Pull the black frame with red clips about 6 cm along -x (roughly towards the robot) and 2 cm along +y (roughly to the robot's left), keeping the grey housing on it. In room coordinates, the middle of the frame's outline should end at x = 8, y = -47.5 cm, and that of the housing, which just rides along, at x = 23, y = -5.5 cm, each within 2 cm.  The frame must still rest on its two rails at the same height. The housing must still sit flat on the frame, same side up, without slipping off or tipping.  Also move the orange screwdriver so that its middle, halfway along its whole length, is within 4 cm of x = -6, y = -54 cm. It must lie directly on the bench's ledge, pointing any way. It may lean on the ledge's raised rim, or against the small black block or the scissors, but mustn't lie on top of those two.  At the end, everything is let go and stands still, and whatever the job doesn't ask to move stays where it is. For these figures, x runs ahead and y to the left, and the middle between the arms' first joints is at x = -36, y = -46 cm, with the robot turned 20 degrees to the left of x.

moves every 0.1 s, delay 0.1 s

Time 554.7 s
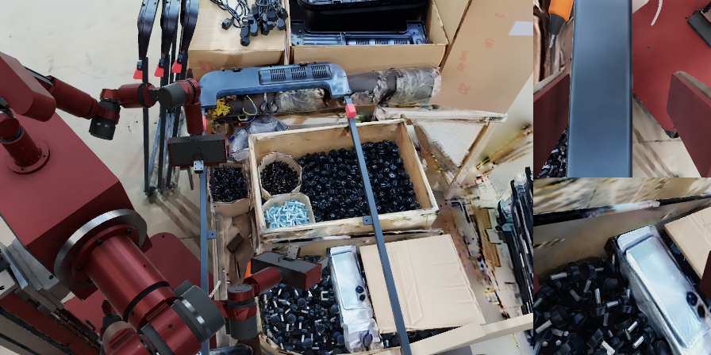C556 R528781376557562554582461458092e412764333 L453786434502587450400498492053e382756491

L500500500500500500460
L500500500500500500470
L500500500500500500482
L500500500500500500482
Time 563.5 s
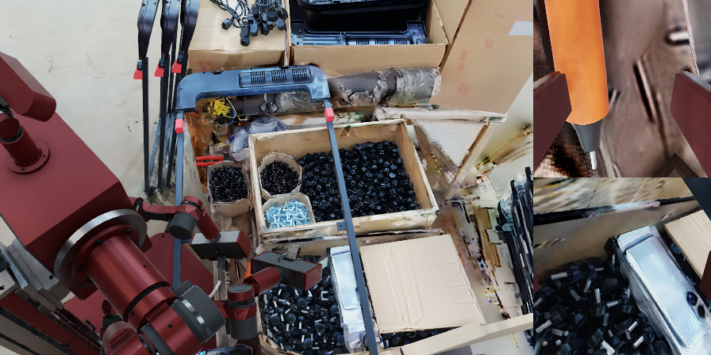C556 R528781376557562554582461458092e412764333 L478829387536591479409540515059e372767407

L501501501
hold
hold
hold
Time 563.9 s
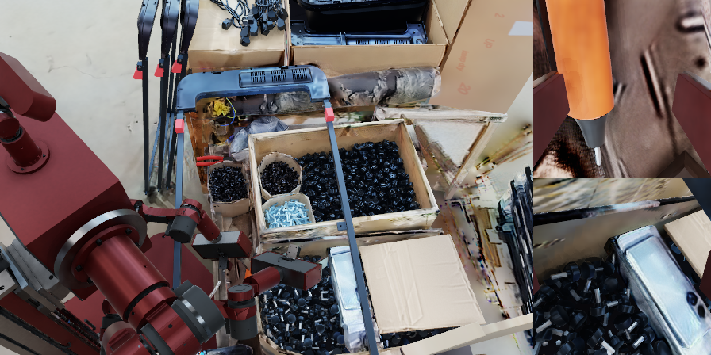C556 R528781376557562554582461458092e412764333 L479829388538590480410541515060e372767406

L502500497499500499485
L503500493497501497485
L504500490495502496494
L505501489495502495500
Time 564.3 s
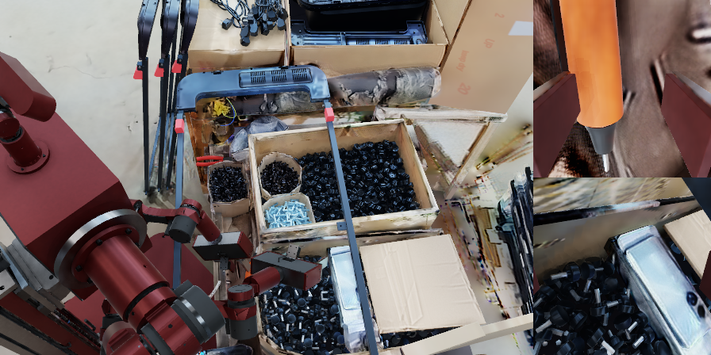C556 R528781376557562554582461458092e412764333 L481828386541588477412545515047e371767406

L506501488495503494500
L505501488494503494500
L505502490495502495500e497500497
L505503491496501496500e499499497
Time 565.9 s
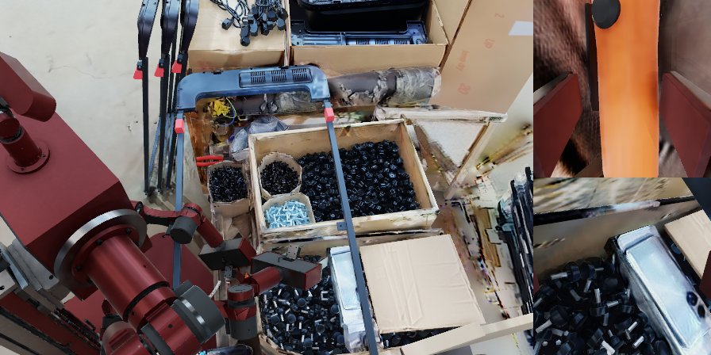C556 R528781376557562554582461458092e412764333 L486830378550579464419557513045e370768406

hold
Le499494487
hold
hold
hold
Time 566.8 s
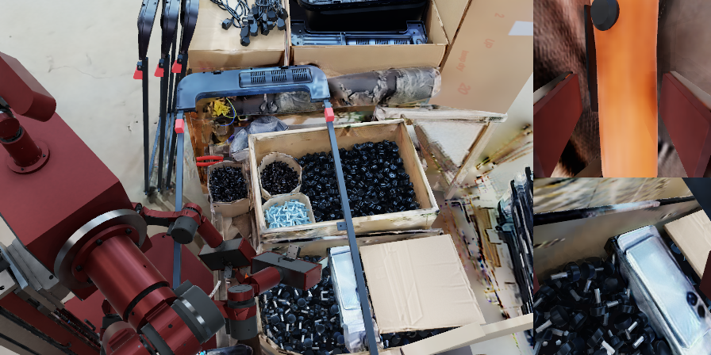C556 R528781376557562554582461458092e412764333 L486830378549579465419557513045e370767404

L499503511504498502507
L498503512504498503507
L499503510504498503500
L500503509503499502500
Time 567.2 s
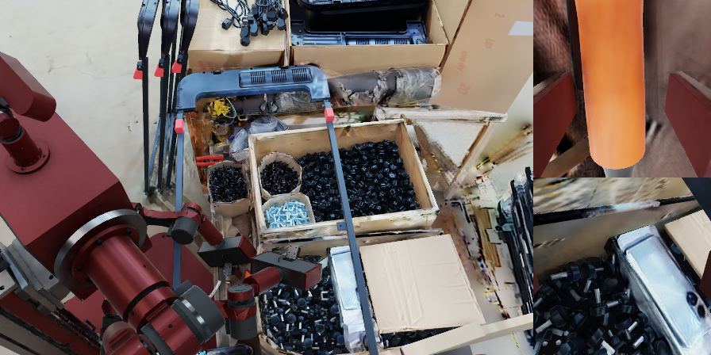C556 R528781376557562554582461458092e412764333 L485832382548583471416553514051e370766404

L501503505e503502506
L502504501
L502503500
hold
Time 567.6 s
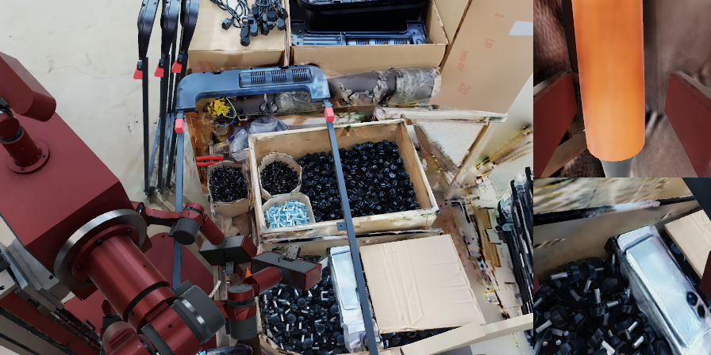C556 R528781376557562554582461458092e412764333 L486832383547584472416552514051e372766405

hold
hold
L500500500501499500460
L500500500501500500460
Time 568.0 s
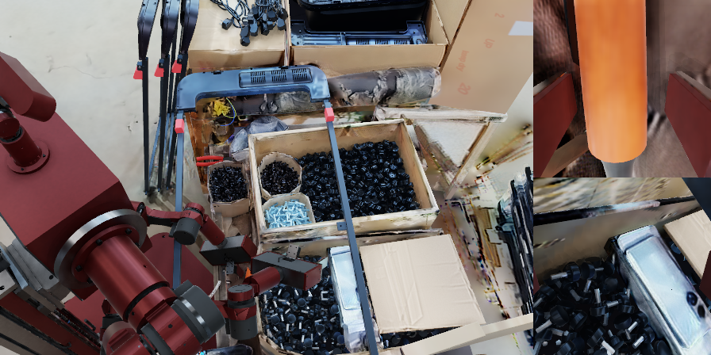C556 R528781376557562554582461458092e412764333 L487832383548583472416553513045e372766405

L499501500500501500463
L499500500500500500463
L499501500500500500464
L499500500500499501465
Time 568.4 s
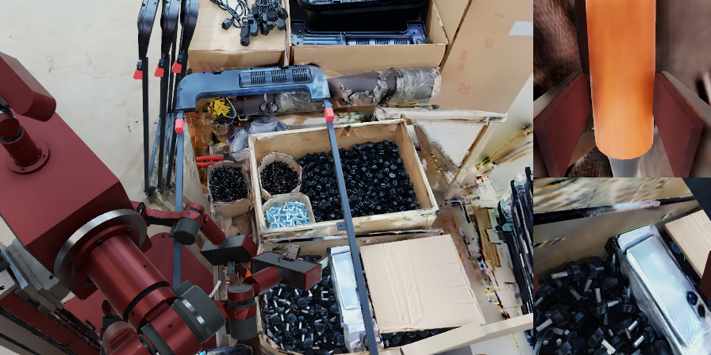C556 R528781376557562554582461458092e412764333 L487831384548583473416553514035e372766405

L498500500499498502466
L496499500497497503467
L494499501496495504468
L492499501495494505473
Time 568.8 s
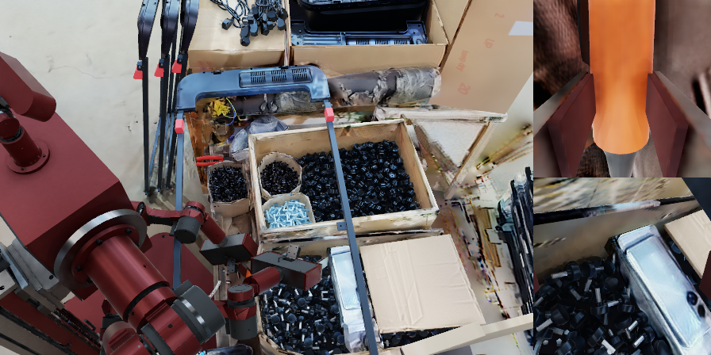C556 R528781376557562554582461458092e412764333 L486830384547584472414551508024e372765404

L491499500494493505477
L491501500495493505483e496502500
L491502499495494505489e496503502
L492502500497496504493
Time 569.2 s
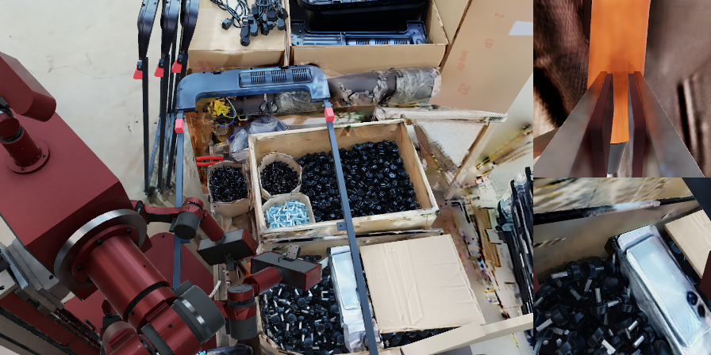C556 R528781376557562554582461458092e412764333 L485829384545584470412547498006e372765402

L489505500497496504500
L500500500500500500500
L500500500500500500500
L501497500
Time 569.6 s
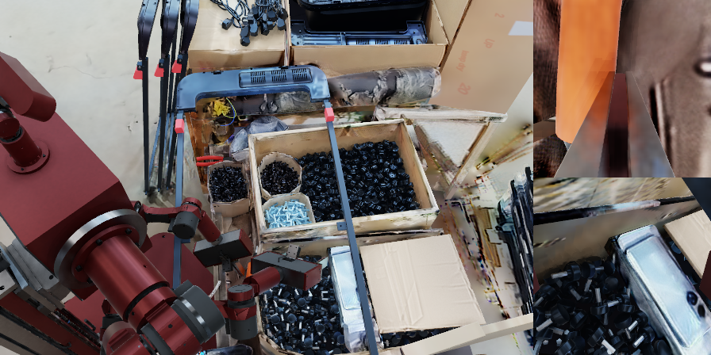C556 R528781376557562554582461458092e412764333 L481831384542586470410542495000e371765402

hold
hold
hold
R495501498498498499460 L498495503500500499540
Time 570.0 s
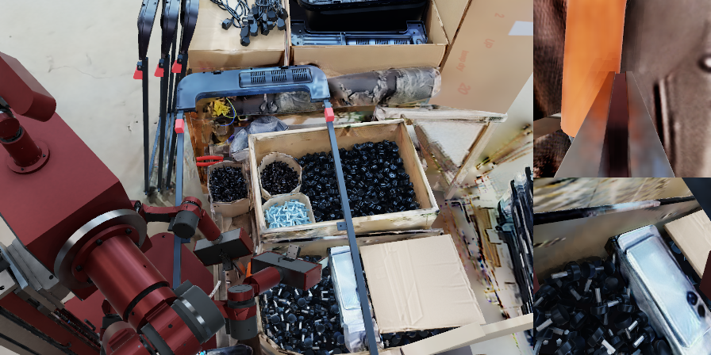C556 R528781376557562554582461458092e412764332 L481831385543585470410543494000e370765401

R489501495495496499460 L496491505500500499540
R478502490490492498481 L495489506500500499540
R471502486487489497494 L494487507499501499520
R464503482484487497500 L494488507499501499506e493506504
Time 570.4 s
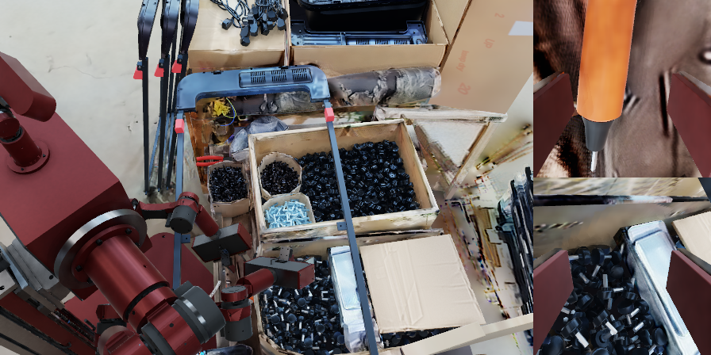C556 R520782372553567552584454473052e408763327 L480825387545584469411545494059e369766401

R460503481482486496500 L495490506
R459503480482486496500 L497495503
R459503479482486496500 L499498501
R459503479482485496500
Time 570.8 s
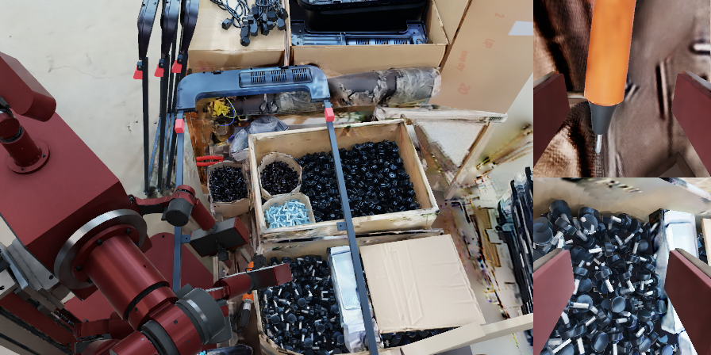C556 R503783364548576544584445504051e398758315 L479822389545584469411545494060e367767402

R459503480482485496500
R462506481482485497500
R465509481482485498500
R471513483484485499500
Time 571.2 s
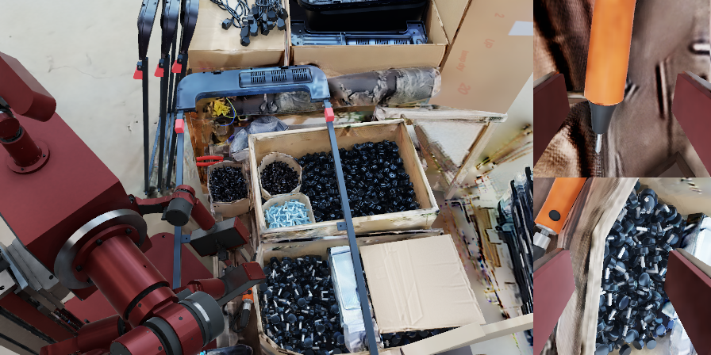C556 R489784358543583534577446534051e389752304 L479822389545584469411545494060e367767402

R476516486485485499500
R482519488486486500500e496495489
R486521489487486501500e500499495 Le497503504
R489523490487486502500 Le497503504
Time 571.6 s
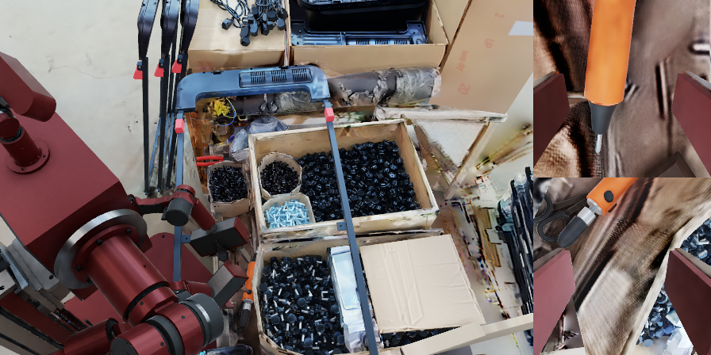C556 R480791352538589524566456561051e386748297 L479822389545584469411545494060e367767402

R491525491487486502500
R494526492488486502500
R495526492488486503500
R495526492488486503500
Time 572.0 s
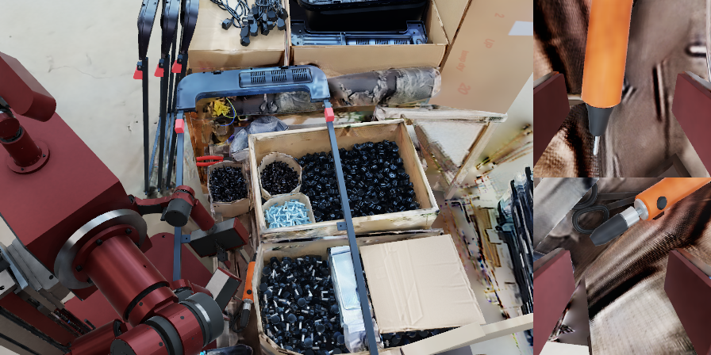C556 R475802348530594514552472580051e389752295 L478823388544584468411545494060e367768402

R495527493488487502500
R495526492488487502500
R495525493489487502500
R496518495492490502500
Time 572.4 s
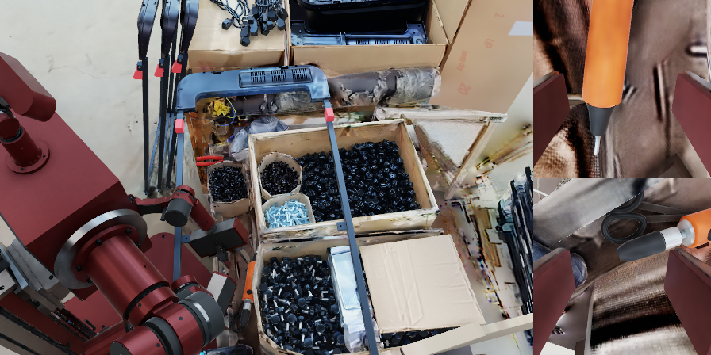C556 R473813345525597502536489593051e394757294 L479823388545584469411545494060e367768402

R497512496494493501500
R499506498497497500500
R500502499
hold
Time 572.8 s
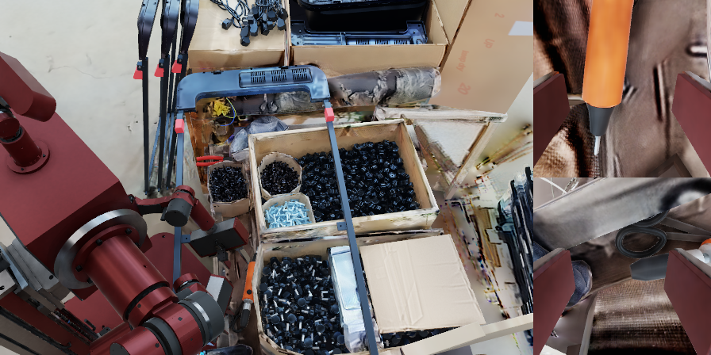C556 R472818343523597497528496596051e396759294 L479823388545584468411545494060e367768403

hold
R502505502500500500460
R503510503500500500460
R505517505500500500472
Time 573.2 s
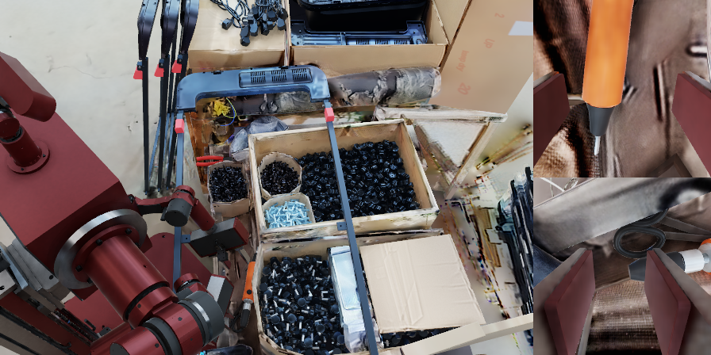C556 R472819344524597497527496596022e397759294 L479823388545584468411545494060e367768403

R506521507500500500485
R506520505
R506518503
R506517502
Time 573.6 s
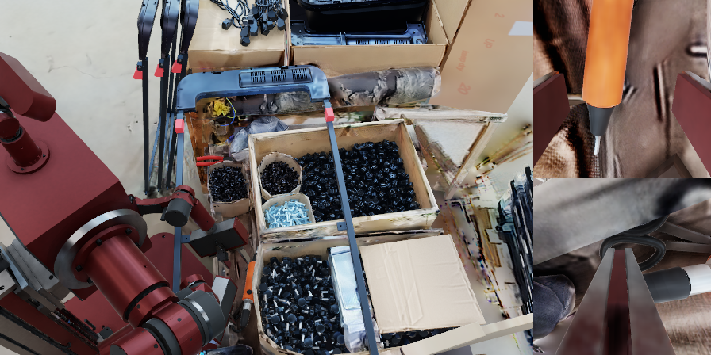C556 R474827346524597497527496596000e400762294 L479823388545584469411545494060e367768403

R505516502
R506510501
R508505500
R509502499
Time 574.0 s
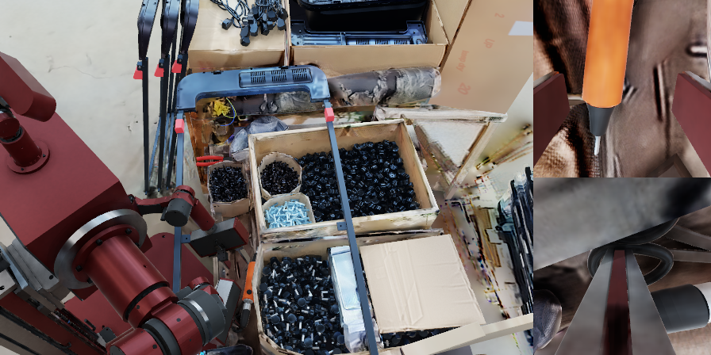C556 R477832346524597497528496596000e402764294 L479823388545584468411545494060e367768403

R509500498
R509500498
R508500499
R505500499
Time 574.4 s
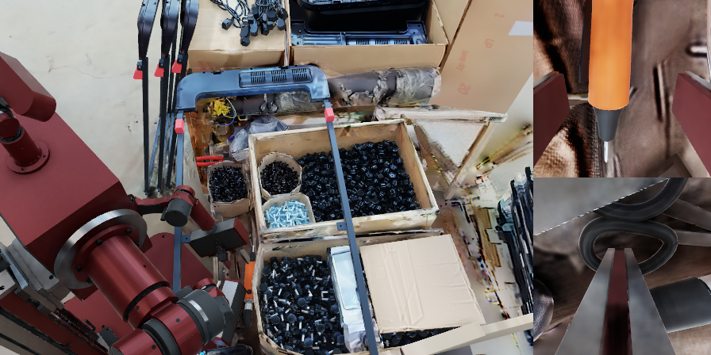C556 R480833346523597497527496596000e405766294 L479823388545584468411545494060e367768403

hold
hold
hold
R501500500 L500500500500500499490
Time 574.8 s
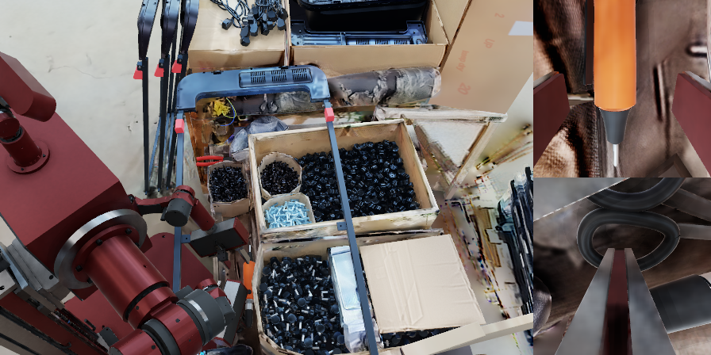C556 R481833345523597497527496596000e406766294 L479823388545584468411545494060e367768403

R502500500501499499500 L500500500500500499490
R503500500
R503500499500499499500
R502499500500499498500
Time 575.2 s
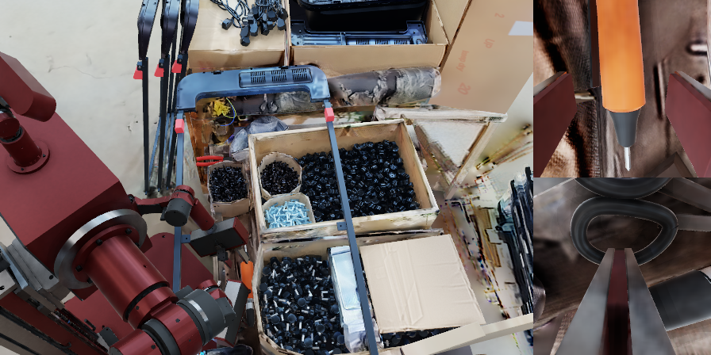C556 R482833346524597498527495596000e406767294 L479823389545584469411546494051e367768403

R503500500
hold
hold
hold
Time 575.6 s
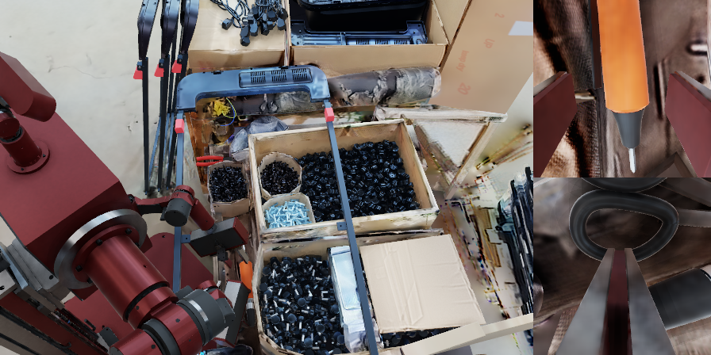C556 R483833346526597498526495596000e406767293 L479823389545584469411546494051e367768402

hold
L500502500501498501500
L501503501503497502500
L501504501504496503500
L502504501504495503500
L502505501504495503500
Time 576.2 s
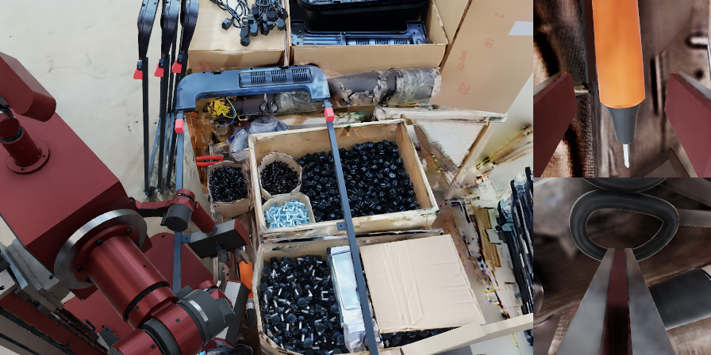C556 R483833346526597498526495597000e406767293 L478824390544586475410543492051e367767401

L502506501505495504500
L504508500504496503500
Re500500500 L503505500e503503509
L503507500501498501500
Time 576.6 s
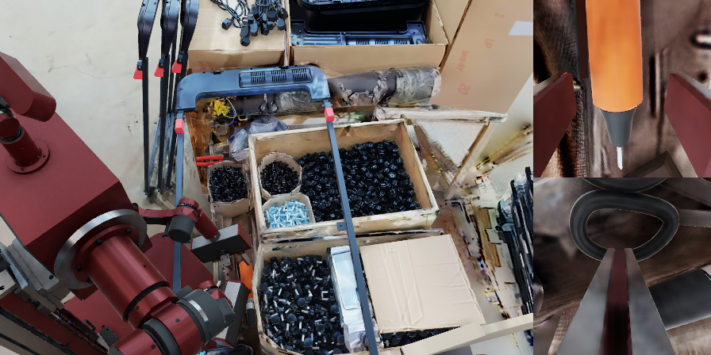C556 R483833346526597498526495597000e406767293 L480827389541589482409539488051e370765400

L505512500
L507513498
L507511498
L505510498
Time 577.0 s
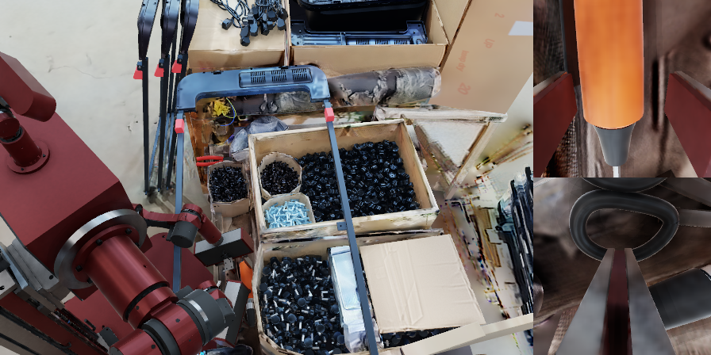C556 R483833346526597498526495597000e406767293 L482832388541590483409539488051e372765403

L503508499
L503506500
L503504500500500500492e502503508
L502504499500500500492e502503508
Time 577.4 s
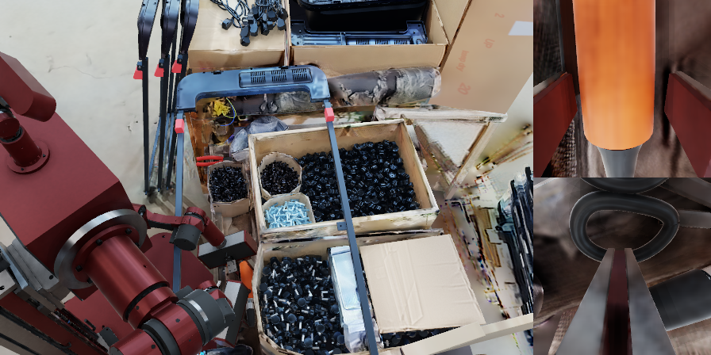C556 R483833346526597498526495597000e406767293 L484834388541590483409539487049e374765404

L501502500
hold
L499501500500500500460
L500501500500500500460
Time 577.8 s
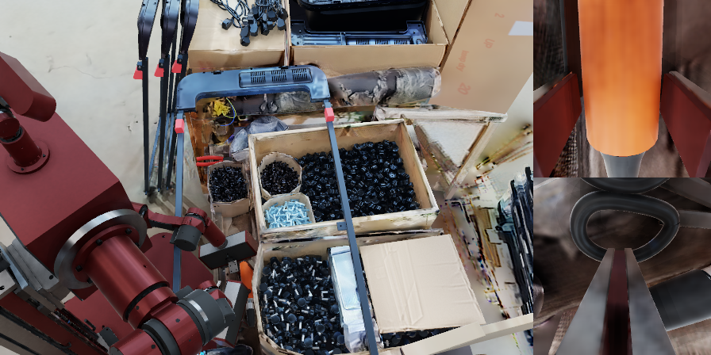C556 R483833345526597498526495597000e406767293 L484834387541590483409539487046e375765406

L500500500500501500460
hold
hold
hold
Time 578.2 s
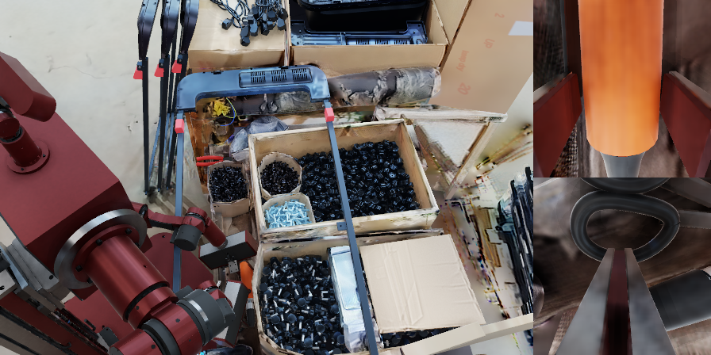C556 R483833345526597498526495597000e406766293 L484834387541589483409539487045e375765406

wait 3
R496497499
R492495498
R491492498
R490490497
R490482496499500501500
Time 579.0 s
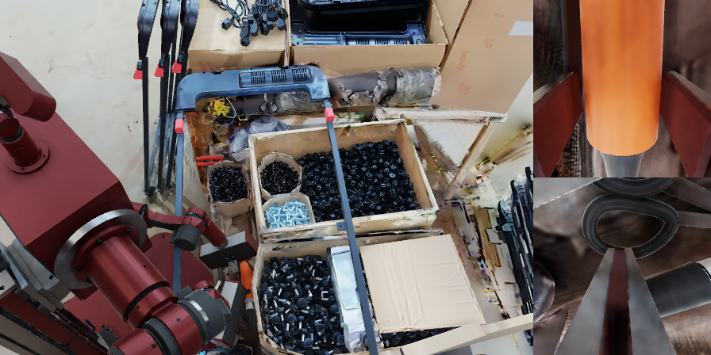C556 R481830345527596499526494597000e404765292 L485834387542589483409540488045e375765406

R491475495499501502500
R492469496
R493467495500501502500
R495467495
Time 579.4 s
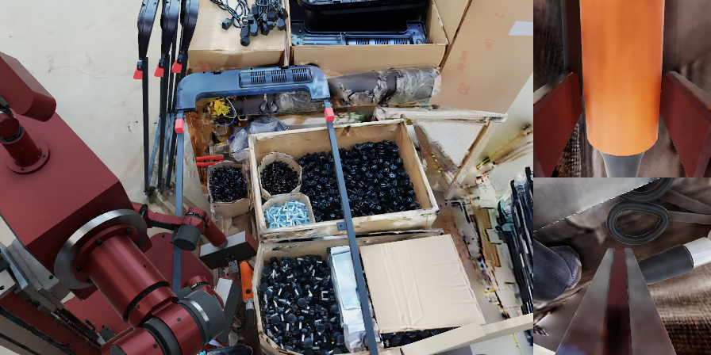C556 R477817342524597497526496596000e400763295 L485834387542589483409540488045e375765406

R496467496
R497475497
R499483498
R499492499
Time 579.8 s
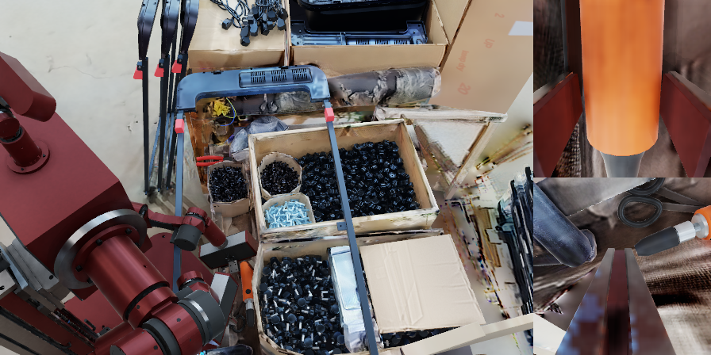C556 R476807341524597497527496596000e399762298 L485834387542589483409540488045e375765406

hold
hold
hold
L497500500
L495500500500500502490
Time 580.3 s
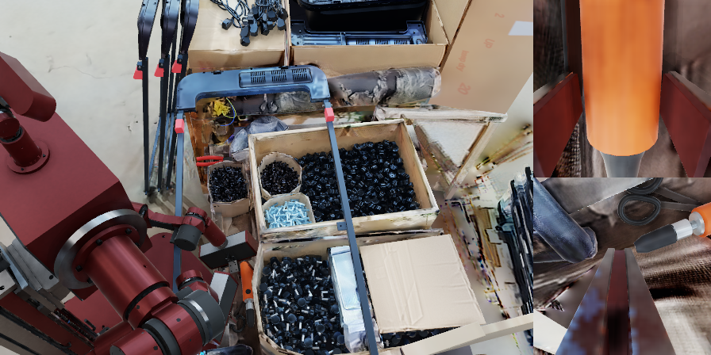C556 R476805341524597497527496596000e399762299 L484834387542589483409540488044e375765406

L494500500500501504490
L494500500499501504490
L494500499499500503460
L494500499500500503460
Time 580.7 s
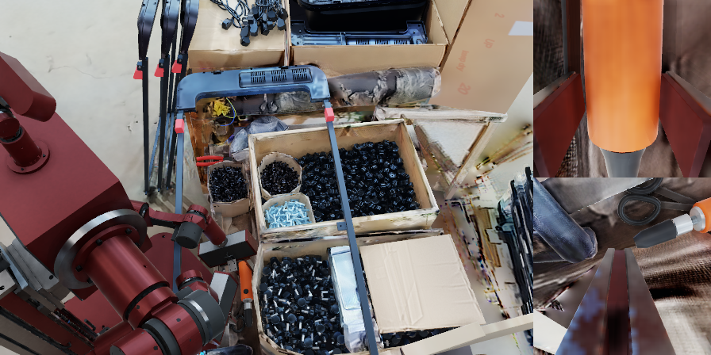C556 R476805341524597497527496596000e399762299 L483833388538591482408537489042e375765406

L493500500500501503460
L494500499499501503490
L496501499
hold
